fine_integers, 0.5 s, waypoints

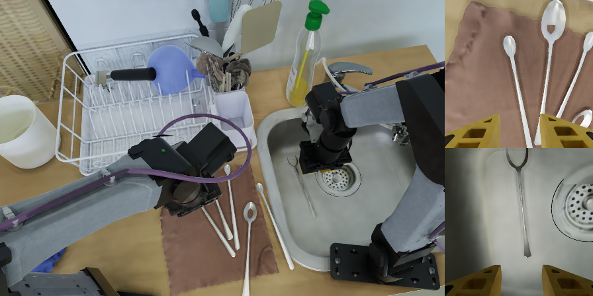R 246 -213 122, 0 10 -99, 2 -99 -10, 27. L 177 73 237, 23 -5 -97, 27 -96 11, 26. Camera -74 21 882, 48 -2 -88, -14 -99 -5
24645,-21314,12201,-30409,-237,53,2651,17711,7336,23671,30134,4310,3413,2607

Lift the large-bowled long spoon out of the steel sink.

24992,-21106,6260,-30586,-1467,-414,2565,17294,5651,20602,30042,5950,1601,2543
